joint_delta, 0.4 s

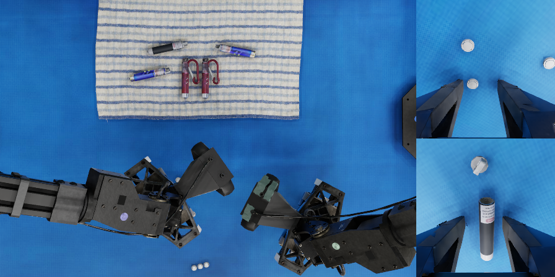R joints 32 11 33 0 47 60, -169 -186 12, 2 -1 -100, 87 -48 2, 31. L joints -17 26 9 0 56 -52, -125 56 13, 1 1 -100, -82 -58 -1, 29. Camera -20 -14 860, 0 -1 -100, -2 -100 1

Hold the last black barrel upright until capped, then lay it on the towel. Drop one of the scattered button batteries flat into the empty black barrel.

R500500500500500500501 L505497508501499501501
